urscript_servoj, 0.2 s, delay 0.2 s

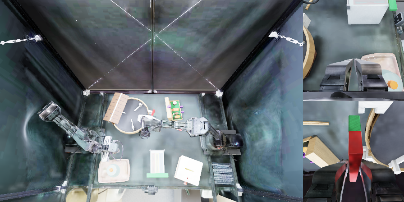R joints -6 32 -28 -26 92 -78, 143 9 158, 42 -16 -89, 29 96 -4, 13. L joints -36 -38 51 26 49 -48, -94 222 193, -2 -58 -81, -100 2 1, 0. Camera -221 -1 1245, 42 1 -91, 1 -100 0
servoj([-0.1047, 0.5668, -0.4962, -0.4470, 1.6030, -1.3696]) # right
rq_move(200) # right
servoj([-0.6313, -0.6642, 0.8898, 0.4528, 0.8632, -0.8448]) # left
rq_move(255) # left

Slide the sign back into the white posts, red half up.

servoj([-0.1136, 0.6134, -0.6039, -0.4527, 1.6224, -1.3882]) # right
rq_move(255) # right
